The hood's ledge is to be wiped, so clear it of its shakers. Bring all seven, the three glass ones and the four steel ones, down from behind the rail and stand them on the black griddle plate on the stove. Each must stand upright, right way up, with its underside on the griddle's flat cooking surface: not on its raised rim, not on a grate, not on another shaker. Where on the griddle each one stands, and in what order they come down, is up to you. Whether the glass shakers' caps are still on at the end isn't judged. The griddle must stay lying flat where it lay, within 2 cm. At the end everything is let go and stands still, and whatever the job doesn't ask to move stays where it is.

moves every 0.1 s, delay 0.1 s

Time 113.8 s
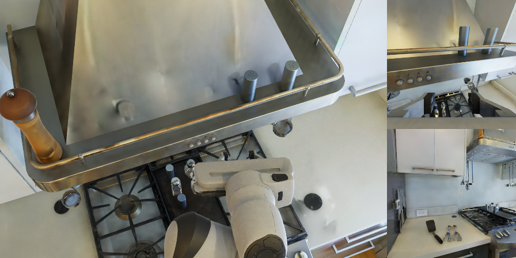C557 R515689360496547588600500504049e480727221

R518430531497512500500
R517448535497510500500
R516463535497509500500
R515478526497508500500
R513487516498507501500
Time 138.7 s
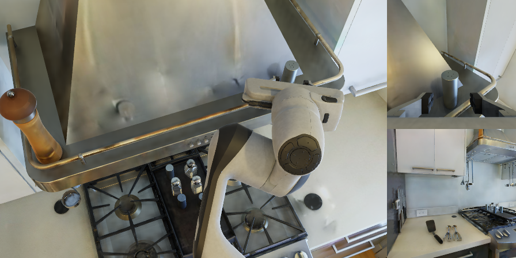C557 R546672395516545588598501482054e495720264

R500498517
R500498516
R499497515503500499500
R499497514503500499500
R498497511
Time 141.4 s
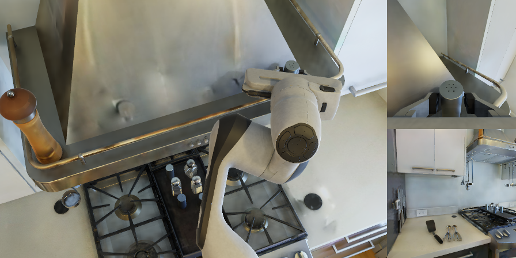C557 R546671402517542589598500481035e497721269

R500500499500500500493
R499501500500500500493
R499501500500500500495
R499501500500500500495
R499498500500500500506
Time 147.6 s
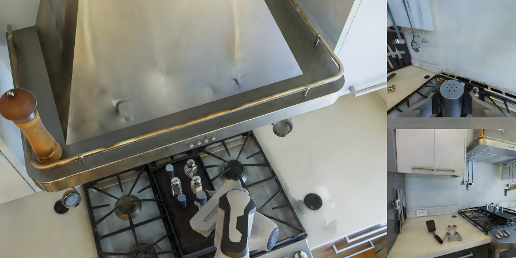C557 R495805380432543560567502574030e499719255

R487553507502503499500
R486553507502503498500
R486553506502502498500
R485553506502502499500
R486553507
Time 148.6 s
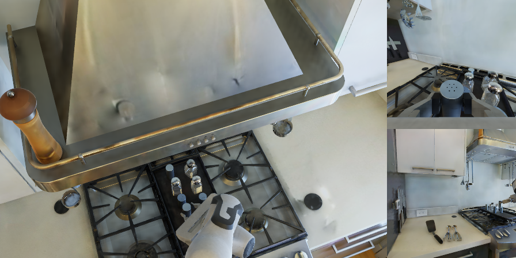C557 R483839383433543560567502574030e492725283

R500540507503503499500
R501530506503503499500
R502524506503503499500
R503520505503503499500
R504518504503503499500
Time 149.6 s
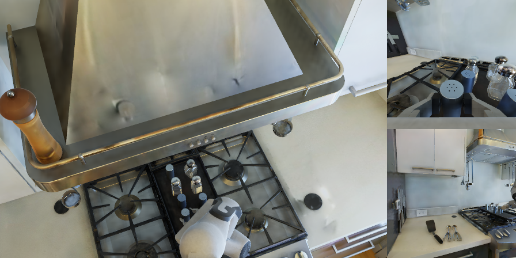C557 R481854384432544559567502574030e489731297

R504515502503503500500
R504512503503503500500
R504510503503503500500
R505508503503504499500
R505506503504504499500
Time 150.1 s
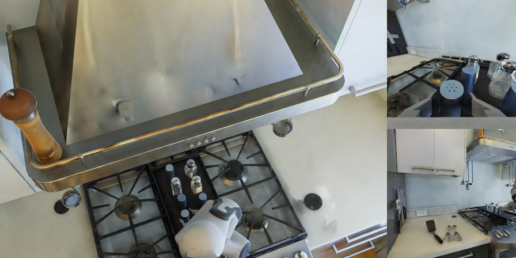C557 R481857384432544559567503575030e489733299

R505506503504504499500
R505506503503504499500
R504506501502503499500
R503505500
R502503500
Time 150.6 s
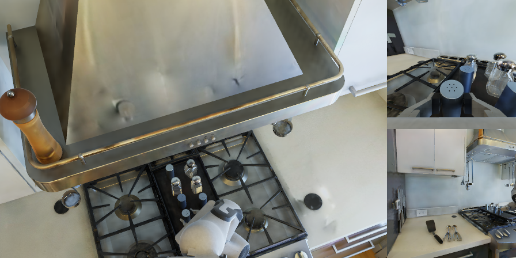C557 R482858385434543562569501573030e489733300

hold
hold
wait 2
R500500500500500500526
R500500500500500500526
R500500500500500500517
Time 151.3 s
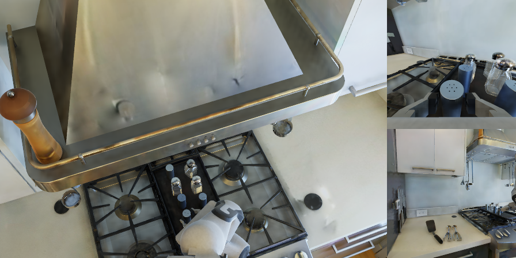C557 R482858385435543563569500572047e490734300

hold
hold
hold
R505490495
R510481490
R520461481
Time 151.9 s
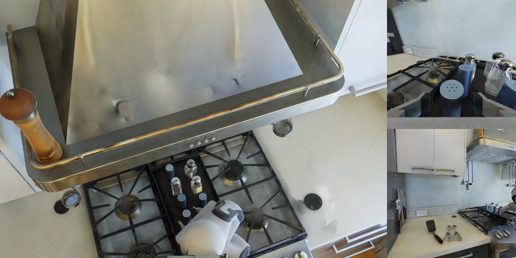C557 R483858385435543563569500572055e490733299

R528442471
R531423463498500499500
R522433466
R519428464496502499500
R515432463494502498500
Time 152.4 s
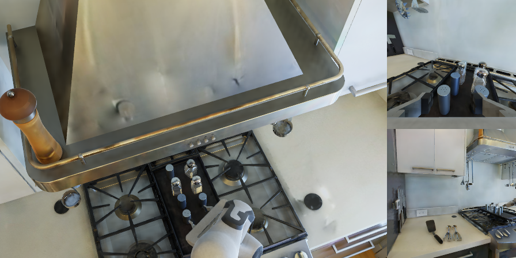C557 R493843380437544564570497571055e494726285

R516433463493503497500
R513442468494504498500
R510452471496503499500
R504470476497502500500
R501485480497500500500
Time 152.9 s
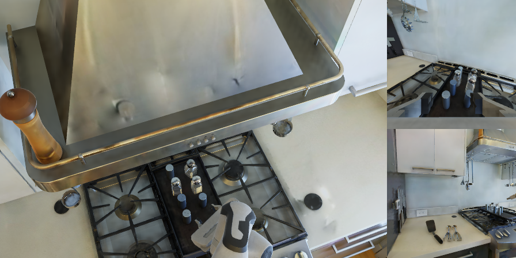C557 R499824374441550564573498569055e498720262

R499494484496500500500
R499498487496499500500
R499497489496500500500
R499496490497500500500
R499495491
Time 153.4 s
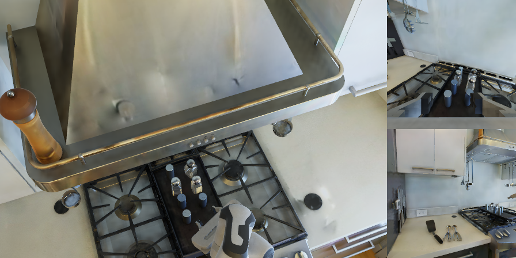C557 R499822371442551563573499569055e499719257

R499494492
R499495494
R499497497
hold
hold
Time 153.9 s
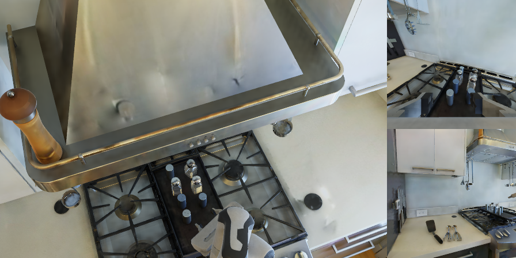C557 R499821369442551563573500568055e499719253

R501502502
R501502502
R501502502
R501502502
R501502502
R501502502
R501502502
R501502502
R501502502
R501502502
R501502502
R500502502
R500502502
R500502502
R500501502
R500501502
hold
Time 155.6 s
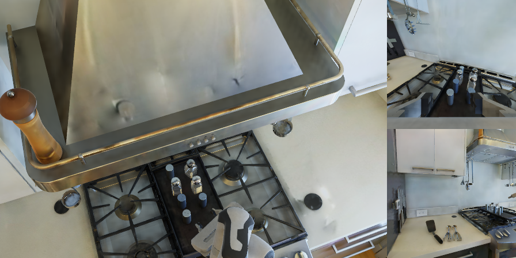C557 R499821369442552563573500568055e499719253

hold
hold
hold
hold
hold
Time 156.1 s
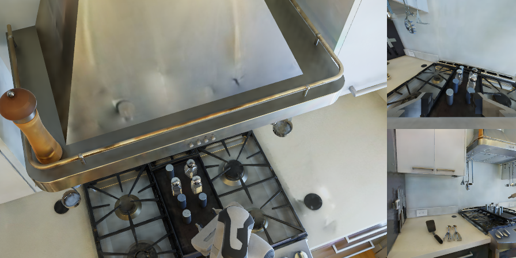C557 R499821369442552562573500568055e499719254

hold
hold
hold
hold
hold
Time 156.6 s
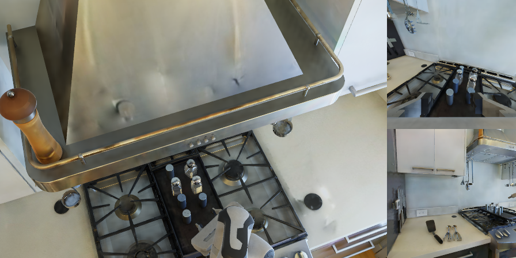C557 R499821369442552562573500568055e499719254

done
